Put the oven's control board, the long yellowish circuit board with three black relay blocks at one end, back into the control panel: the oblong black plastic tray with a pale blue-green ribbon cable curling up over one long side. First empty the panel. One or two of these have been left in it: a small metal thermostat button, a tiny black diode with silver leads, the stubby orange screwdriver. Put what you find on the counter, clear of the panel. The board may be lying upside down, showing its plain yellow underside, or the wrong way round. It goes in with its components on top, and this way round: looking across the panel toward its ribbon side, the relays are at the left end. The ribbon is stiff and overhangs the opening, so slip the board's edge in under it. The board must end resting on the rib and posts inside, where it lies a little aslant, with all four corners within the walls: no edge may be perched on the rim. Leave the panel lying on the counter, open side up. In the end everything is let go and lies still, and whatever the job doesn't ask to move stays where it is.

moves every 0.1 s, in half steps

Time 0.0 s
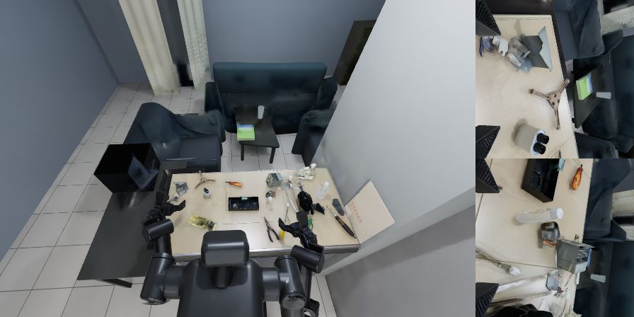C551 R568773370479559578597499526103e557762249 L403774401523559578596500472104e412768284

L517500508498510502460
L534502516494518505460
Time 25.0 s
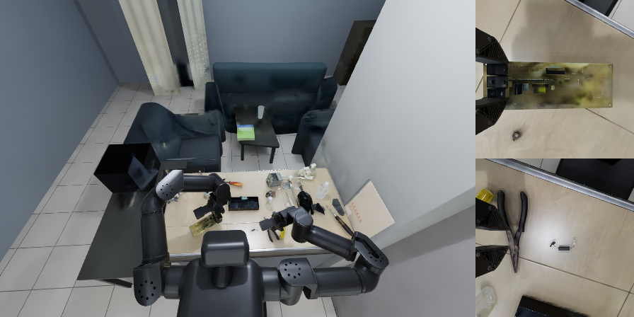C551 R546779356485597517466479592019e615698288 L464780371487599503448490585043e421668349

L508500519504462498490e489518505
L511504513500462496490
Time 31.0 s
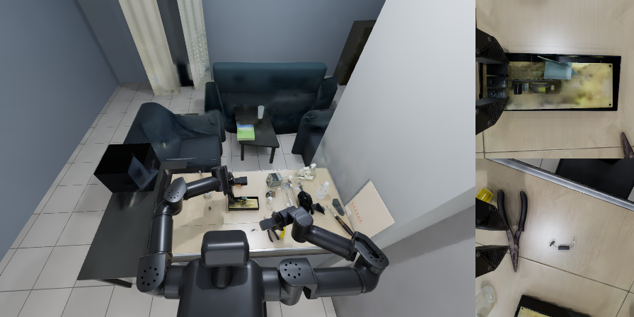C551 R545779357485597517466479592019e615698288 L489790402517598491503490401043e424699354

L504502502512502503490
L504504500510502501490
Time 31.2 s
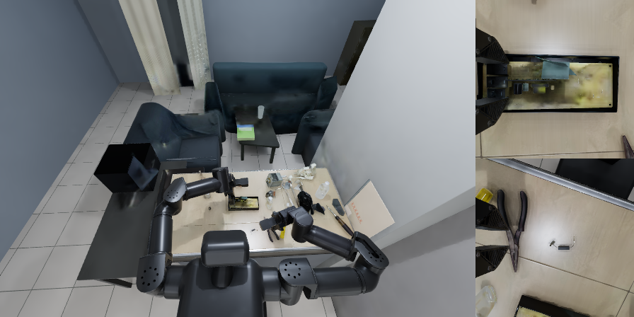C551 R545779357485597517466479592019e615698288 L489790403516599495502495400043e424699354

L502508498508500503490
L502506496e496516498
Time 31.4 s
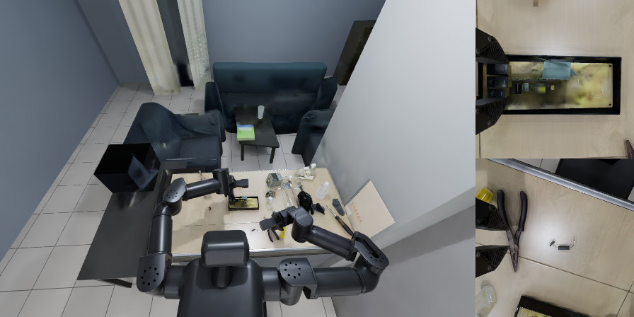C551 R545779357485597517466479592019e615698288 L489791403514599498502498400043e423700354

L504502496e496514498
L503502494
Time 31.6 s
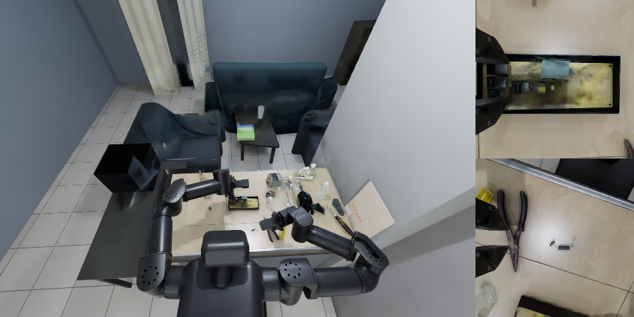C551 R545779357485597517466479592019e615698288 L490791403515599498502498400043e423701354

hold
hold
hold
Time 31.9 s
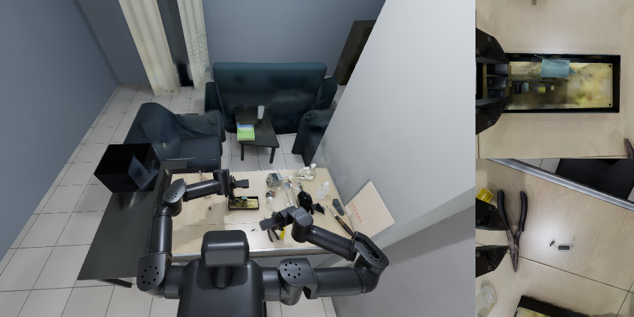C551 R545779357485597517466479592019e615698288 L490791402515599498502498400043e423701354

L500500500500502500515
L500500500500500500515
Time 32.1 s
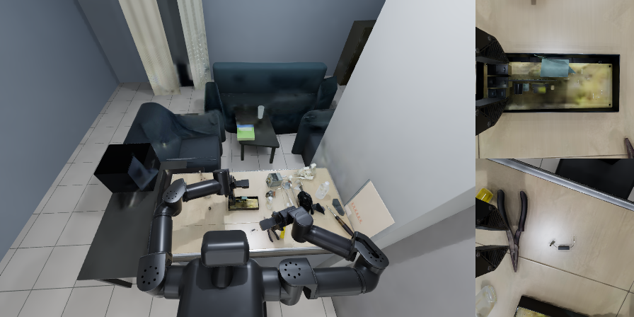C551 R545779357485597517466479592019e615698288 L490791402515599498502498400048e423701354

L500502500500500500512
L500502500500500500505
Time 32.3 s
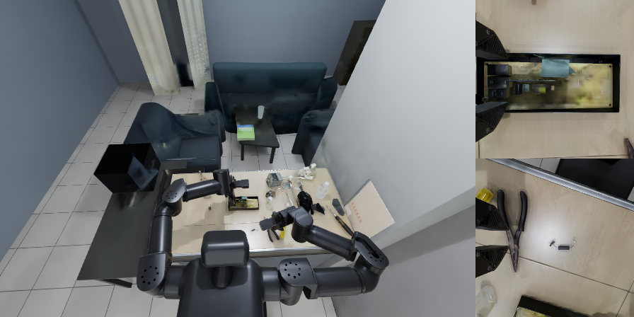C551 R545779357485597517466479592019e615698288 L490791402515599498502497400055e423701354

hold
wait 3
L498488500
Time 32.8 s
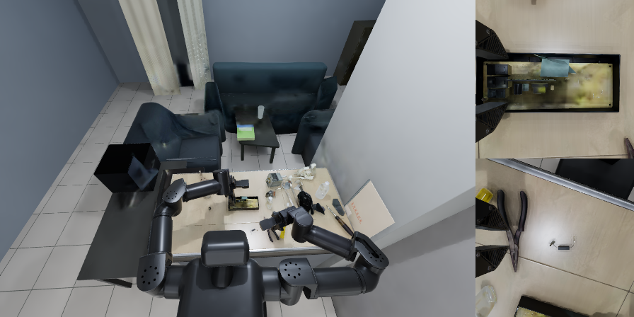C551 R545779357485597517466479592019e615698288 L490791402515599498502497400056e423701354

L498474500
L496448502
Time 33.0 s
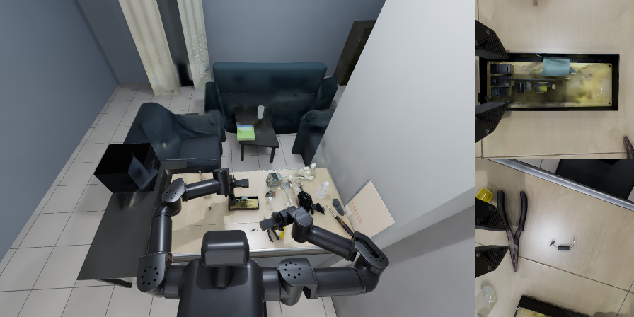C551 R545779357485597517466479592019e615698288 L489790402514599498502497400056e423700354

L496428502
L495412507
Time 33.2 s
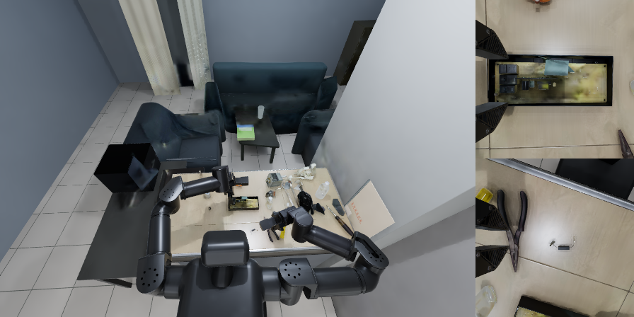C551 R545779357485597517466479592019e615698288 L489781402514599497502497400056e421695354

L495404507
L499438506e490478499
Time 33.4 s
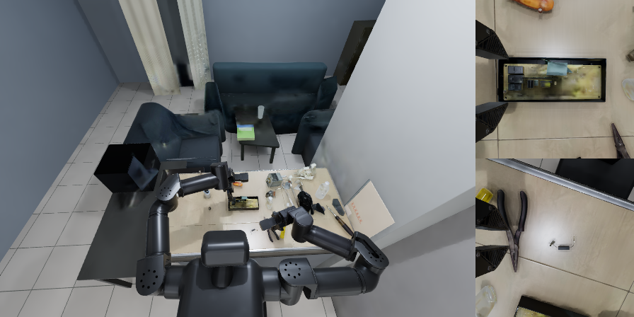C551 R545779357485597517466479592019e615698288 L488773403514599498502497400056e420691354

L501476506e494500499
L501502494
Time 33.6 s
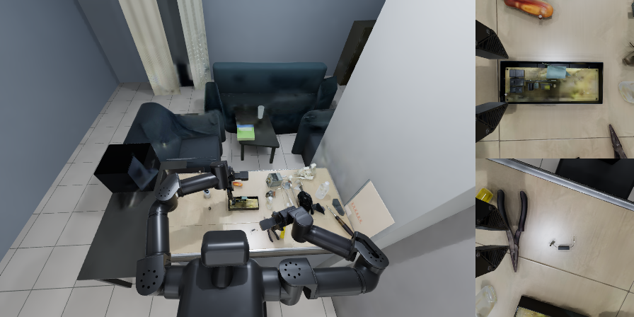C551 R545779357485597517466479592019e615698288 L488771403515599498502498400056e420691354

hold
hold
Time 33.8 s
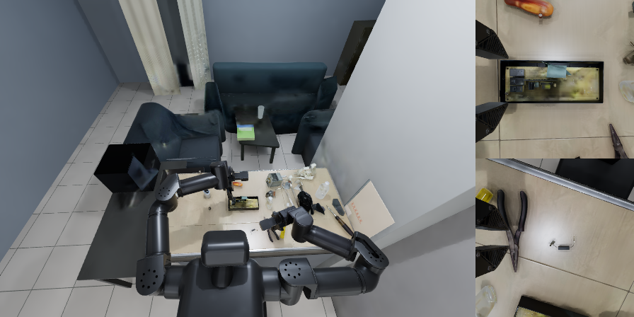C551 R545779357485597517466479592019e615698288 L488771403515599498502498400056e420691354

hold
hold
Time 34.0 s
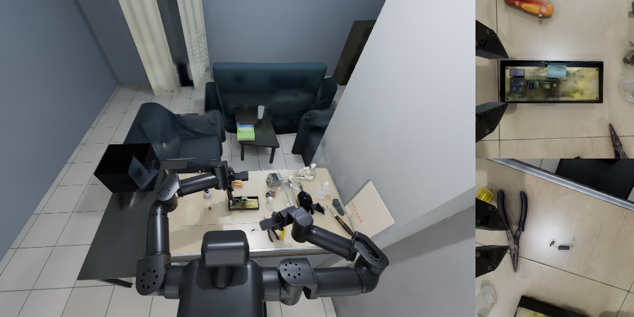C551 R545779357485597517466479592019e615698288 L488771403515599498502498400056e420691354

hold
hold
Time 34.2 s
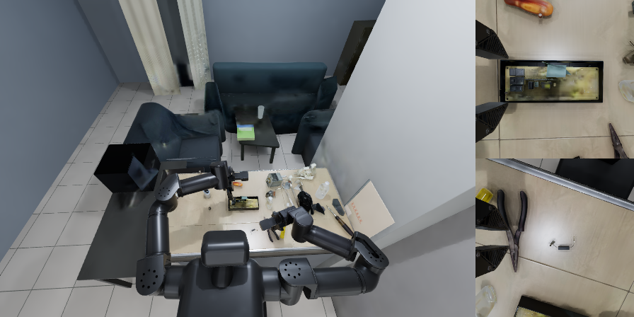C551 R545779357485597517466479592019e615698288 L488771403515599498502498400056e420691354

hold
hold
